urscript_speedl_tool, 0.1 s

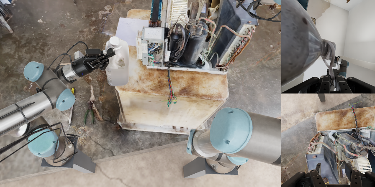R 398 522 632, 5 95 31, -98 -1 18, 58. L -117 664 522, 89 -37 25, -39 -92 2, 10. Camera 998, 1 89 45, 100 -1 0

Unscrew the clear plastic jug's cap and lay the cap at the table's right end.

speedl(in_tool([0.000, 0.000, 0.000, 0.00, 0.00, 0.00]), a=5) # right
rq_move(87) # right
speedl(in_tool([-0.018, -0.034, 0.057, 0.02, -0.12, -0.07]), a=5) # left
rq_move(254) # left
